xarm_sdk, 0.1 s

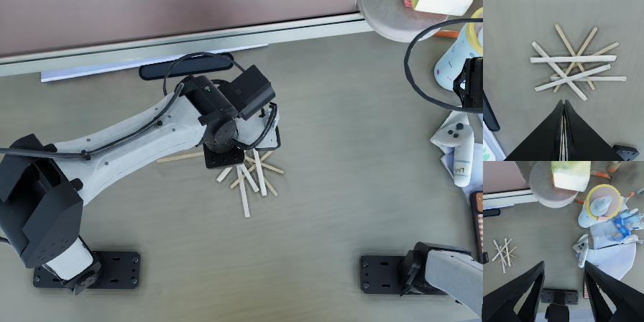R 265 -326 285, 41 4 -91, 6 -100 -2, 59. L 227 46 72, 5 -6 -100, -98 -17 -4, 4. Camera 1 -1 856, 25 2 -97, 2 -100 -2
right.set_servo_cartesian([265.0, -325.6, 285.0, -178.8, -24.0, 2.7])
right.set_gripper_position(512)
left.set_servo_cartesian([226.9, 46.0, 71.9, -177.5, -3.7, -80.3])
left.set_gripper_position(39)

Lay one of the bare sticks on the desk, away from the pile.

right.set_servo_cartesian([255.1, -302.3, 273.5, -179.0, -23.4, 1.9])
right.set_gripper_position(163)
left.set_servo_cartesian([224.8, 84.5, 63.4, -178.6, -2.6, -81.4])
left.set_gripper_position(0)
